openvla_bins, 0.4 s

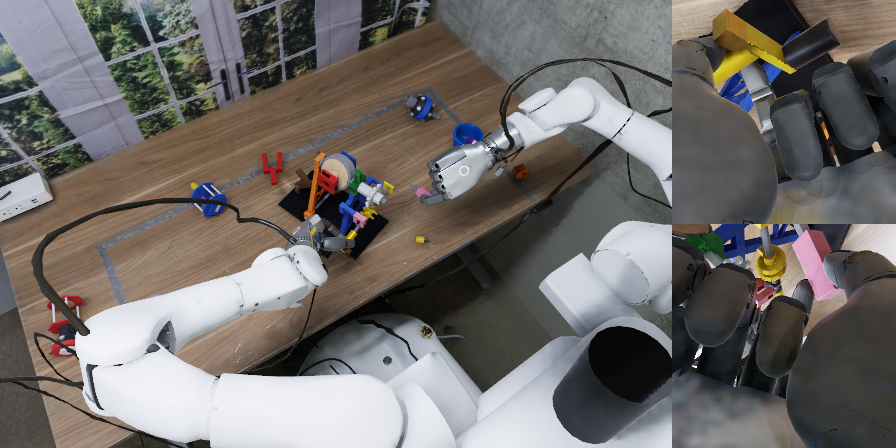R 204 -63 1072, -49 17 86, 83 -20 51, 13, tips -53 -143 232, -53 -165 234, -24 -130 145, -1 -129 144, 15 -131 138. L 25 38 1098, 67 31 68, -61 -31 73, 15, tips -52 156 219, -53 180 219, -26 152 124, -7 162 127, 13 158 114. Camera 1093, 0 -50 -87

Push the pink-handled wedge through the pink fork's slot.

128 128 128 128 128 128 0 128 128 128 128 128 128 128 128 128 128 128 128 128 128 128 129 126 128 128 128 128 0 128 128 128 128 128 128 128 128 128 128 128 128 128 128 128
